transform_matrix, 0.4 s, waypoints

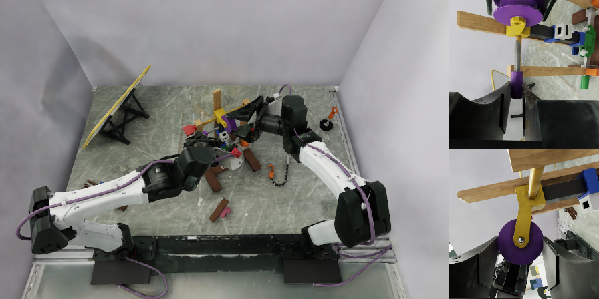R 317 -46 293, 42 89 -18, -19 -11 -98, 60. L 262 45 295, 89 -31 -33, -41 -24 -88, 15. Camera -180 -11 963, 51 -2 -86, -1 -100 1
right matrix: 0.887 -0.191 0.420 0.317 -0.445 -0.112 0.889 -0.046 -0.123 -0.975 -0.185 0.293; gripper: 0.060
left matrix: -0.193 -0.411 0.891 0.262 -0.918 -0.245 -0.312 0.045 0.346 -0.878 -0.330 0.295; gripper: 0.015

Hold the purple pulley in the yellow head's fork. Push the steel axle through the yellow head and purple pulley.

right matrix: 0.888 -0.191 0.418 0.317 -0.443 -0.112 0.889 -0.045 -0.123 -0.975 -0.184 0.293; gripper: 0.019
left matrix: -0.197 -0.410 0.890 0.266 -0.917 -0.244 -0.316 0.035 0.347 -0.879 -0.328 0.295; gripper: 0.000
